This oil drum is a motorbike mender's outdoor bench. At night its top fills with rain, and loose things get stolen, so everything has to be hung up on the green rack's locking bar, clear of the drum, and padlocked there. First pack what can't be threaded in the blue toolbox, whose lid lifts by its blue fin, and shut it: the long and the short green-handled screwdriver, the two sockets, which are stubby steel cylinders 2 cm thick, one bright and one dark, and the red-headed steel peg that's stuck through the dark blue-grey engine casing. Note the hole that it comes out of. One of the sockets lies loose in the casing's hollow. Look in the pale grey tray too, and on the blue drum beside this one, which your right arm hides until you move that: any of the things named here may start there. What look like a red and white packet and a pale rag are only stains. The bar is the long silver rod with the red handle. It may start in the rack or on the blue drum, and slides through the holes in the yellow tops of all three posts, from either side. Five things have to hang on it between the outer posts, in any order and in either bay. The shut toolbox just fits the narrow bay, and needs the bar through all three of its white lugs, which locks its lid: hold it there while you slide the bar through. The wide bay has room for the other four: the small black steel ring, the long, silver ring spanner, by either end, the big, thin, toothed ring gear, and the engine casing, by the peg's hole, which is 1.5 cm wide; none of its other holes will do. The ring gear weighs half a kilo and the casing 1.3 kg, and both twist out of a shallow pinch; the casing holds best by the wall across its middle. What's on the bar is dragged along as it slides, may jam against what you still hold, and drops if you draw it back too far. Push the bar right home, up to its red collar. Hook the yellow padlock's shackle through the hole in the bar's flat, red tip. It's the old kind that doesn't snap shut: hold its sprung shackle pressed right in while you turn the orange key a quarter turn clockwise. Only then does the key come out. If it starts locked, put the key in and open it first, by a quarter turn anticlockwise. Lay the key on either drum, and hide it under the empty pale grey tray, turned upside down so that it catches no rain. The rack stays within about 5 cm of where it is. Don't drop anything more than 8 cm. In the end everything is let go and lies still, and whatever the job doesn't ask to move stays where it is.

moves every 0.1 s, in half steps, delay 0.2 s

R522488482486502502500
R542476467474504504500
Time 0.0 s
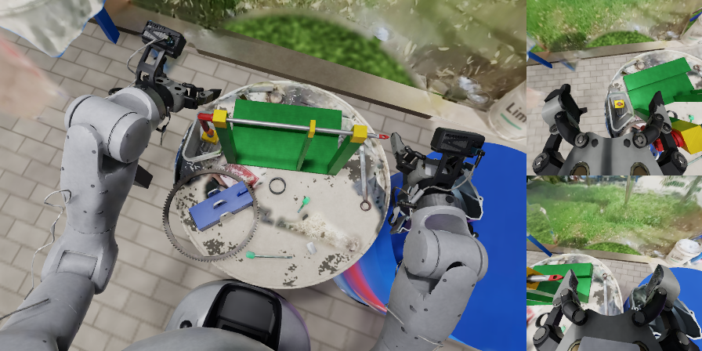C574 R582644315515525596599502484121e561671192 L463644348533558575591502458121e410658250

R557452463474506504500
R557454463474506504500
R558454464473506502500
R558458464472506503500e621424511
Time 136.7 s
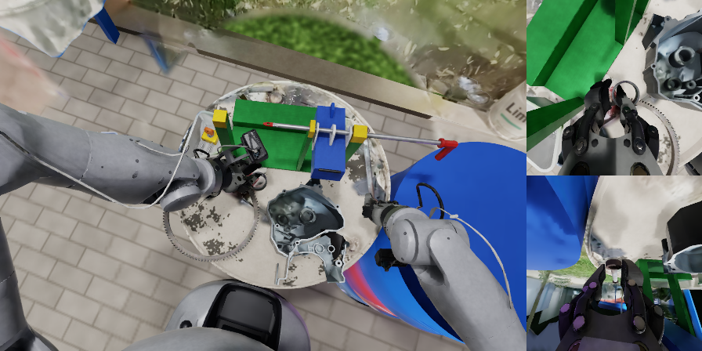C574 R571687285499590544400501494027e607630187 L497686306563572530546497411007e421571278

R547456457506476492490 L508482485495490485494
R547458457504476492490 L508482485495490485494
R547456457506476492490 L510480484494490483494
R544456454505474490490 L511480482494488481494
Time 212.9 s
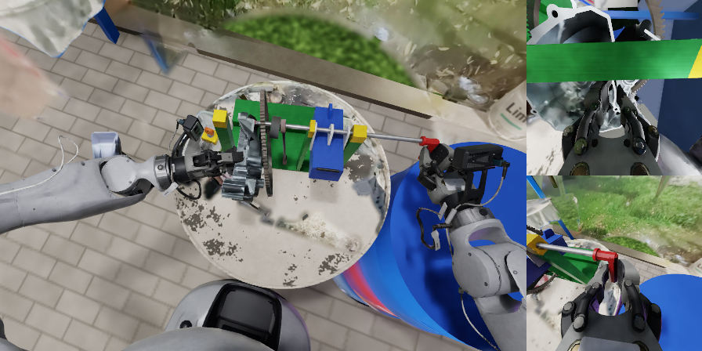C574 R582648309485534593599509512015e612614175 L489658307598498520498400499007e373613260

R436500496472492505490 L507476502504500494493
R436498496470492505490 L506478500503500495493
R433498494468492506490 L508478499
R430496498466494507490 L508478499503502495493
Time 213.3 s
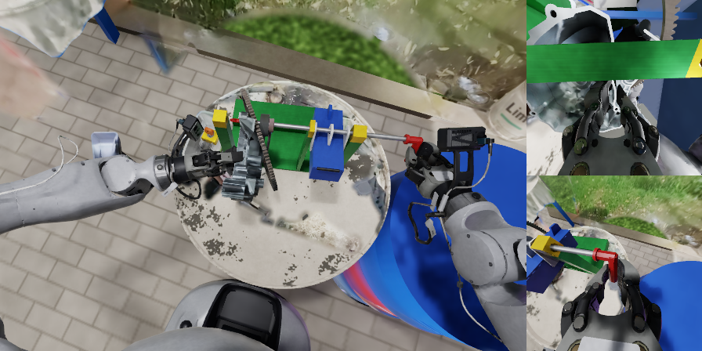C574 R575648308484554583599514510015e612614182 L489658308598498520498400498008e373614260

R430494498462494506490 L508478499503502495493e499508496
R430492498462494506490 L508478499503502495493e499508496
R430492499464494505490e476498588 L506478500502500493493
R434492498466494505490e472494583 L504484501
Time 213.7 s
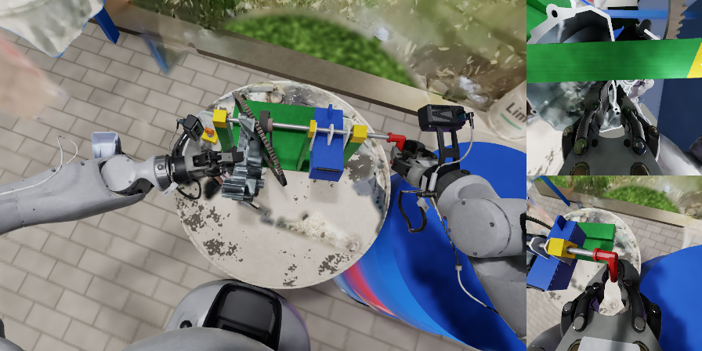C574 R566647307483573566598519505015e610614195 L489658307598498520498400498008e373614260

R441492498470494505490 L504488501501500496493
R451494499476494504490 L504490501
R460494498482496504490 L504494501501500497494
R463496497489496504490 L506498498
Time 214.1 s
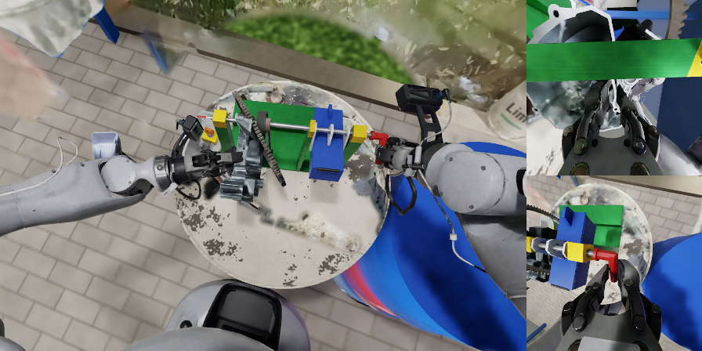C574 R558646307480585548598522501015e606612208 L489659308598498520498400498007e373615260

R472498497492494502490 L507494496
R483498499496496501490e498480507 L507494496501502497494
R487500500e503480501 L506496494
R494500500502500499490 L504500494500502500494
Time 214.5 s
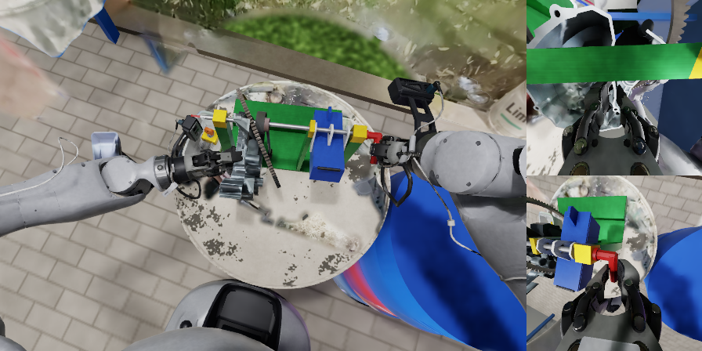C574 R556646307480588543597523499015e604610212 L489660308598498521498400498007e373615260

R499500503 L504502494
L504502494
L504502494
L504502492
